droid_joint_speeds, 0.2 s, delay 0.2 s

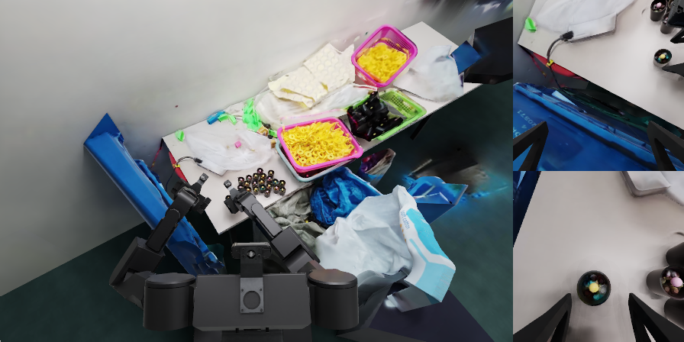R joints -27 -3 39 -67 -15 5 54, 493 88 36, 45 41 -79, 67 -74 0, 55. L joints 22 -34 -26 111 22 -4 -82, 448 231 191, 58 1 -81, -49 -80 -36, 99. Camera -117 -4 1301, 52 -1 -86, -2 -100 1

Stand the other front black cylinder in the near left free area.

[0.24, 0.24, -0.21, -0.58, 0.09, -0.40, 0.29, 0.44, 0.00, 0.00, 0.00, 0.00, 0.00, 0.00, 0.00, 0.01]
